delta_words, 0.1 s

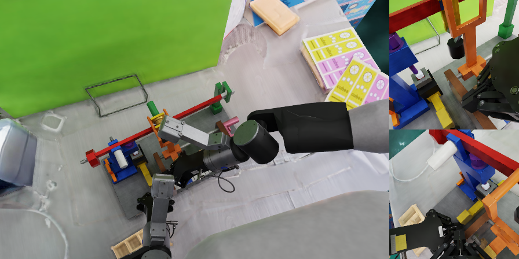R -68 828 178, -72 68 -13, 18 36 91, 0. L -101 902 157, -11 67 73, 98 19 -2, 0. Camera 928, 0 94 34, 100 0 0

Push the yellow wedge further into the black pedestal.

R right 14 down 17 away 1 cw 1 tipright 3 L left 11 up 8 away 14 tipaway 2 ccw 1 tipleft 1
